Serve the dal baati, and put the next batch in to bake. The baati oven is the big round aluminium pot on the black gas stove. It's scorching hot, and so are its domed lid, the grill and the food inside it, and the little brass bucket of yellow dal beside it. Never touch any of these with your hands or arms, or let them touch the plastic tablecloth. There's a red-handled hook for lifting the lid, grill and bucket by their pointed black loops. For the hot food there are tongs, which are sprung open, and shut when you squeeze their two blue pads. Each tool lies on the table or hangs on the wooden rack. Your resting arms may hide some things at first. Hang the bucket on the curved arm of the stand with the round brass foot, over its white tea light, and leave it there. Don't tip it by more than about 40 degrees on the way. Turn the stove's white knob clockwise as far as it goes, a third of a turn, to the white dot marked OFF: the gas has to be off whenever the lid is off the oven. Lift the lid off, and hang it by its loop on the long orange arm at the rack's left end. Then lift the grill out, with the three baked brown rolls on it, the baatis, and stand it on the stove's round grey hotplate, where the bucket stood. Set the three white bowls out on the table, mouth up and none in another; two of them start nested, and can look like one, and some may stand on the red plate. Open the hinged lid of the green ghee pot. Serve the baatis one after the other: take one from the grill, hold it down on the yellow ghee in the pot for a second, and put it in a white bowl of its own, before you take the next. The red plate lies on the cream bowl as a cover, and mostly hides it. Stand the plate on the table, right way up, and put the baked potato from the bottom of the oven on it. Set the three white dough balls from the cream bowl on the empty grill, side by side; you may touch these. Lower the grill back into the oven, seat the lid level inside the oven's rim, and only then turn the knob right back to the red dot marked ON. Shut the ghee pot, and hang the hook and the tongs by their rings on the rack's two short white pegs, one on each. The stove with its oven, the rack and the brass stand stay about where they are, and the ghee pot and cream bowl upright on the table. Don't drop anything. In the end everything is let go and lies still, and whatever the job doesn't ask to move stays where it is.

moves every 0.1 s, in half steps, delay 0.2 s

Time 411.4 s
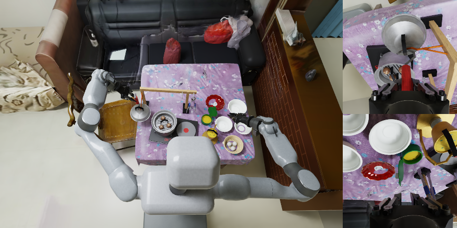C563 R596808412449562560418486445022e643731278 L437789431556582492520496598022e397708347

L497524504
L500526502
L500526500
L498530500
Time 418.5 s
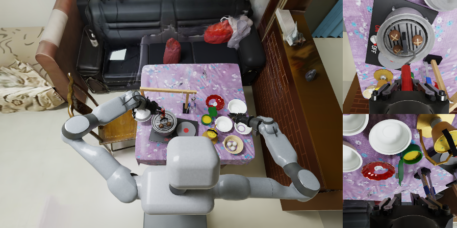C563 R596808412449562560418486445022e643731278 L483790409557582510484498599022e388696333

L502438504
L502436504
L500444504
L499452506
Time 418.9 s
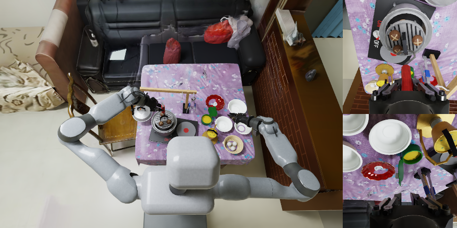C563 R596808412449562560418486445022e643731278 L483779408557582510485499599022e387693330

L498472504
L500486504
L500494502
L500494502
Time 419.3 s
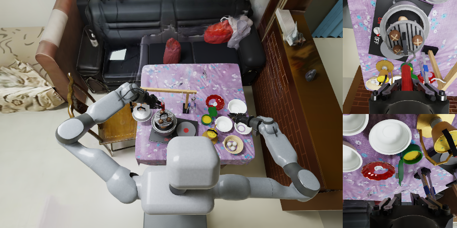C563 R596808412449562560418486445022e643731278 L483773409557581511485498599022e387691328

L500494502
L500496502
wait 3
L512492499500498500490
L526488497
L545484490500496500490
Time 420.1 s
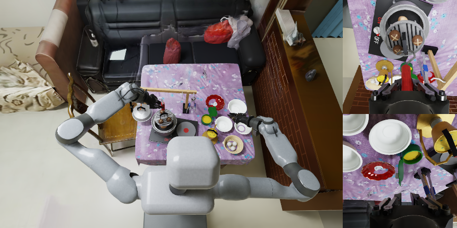C563 R596808412449562560418486445022e643731278 L484772409557581511483498599022e387690329

L557482487500492502490
L566480482500494502490
L572482479500494500490
L557488485
